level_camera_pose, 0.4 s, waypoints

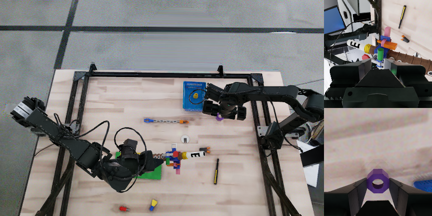R 274 999 414, -1 100 4, -98 -2 18, 36. L -12 773 152, 86 46 21, -47 88 2, 22. Camera 1045, 0 91 42, 100 0 0
R568750353499600504402498518036 L497693288586546521453588502022

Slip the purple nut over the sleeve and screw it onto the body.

R565744353491598517403496476000 L497693288586546521453588502023
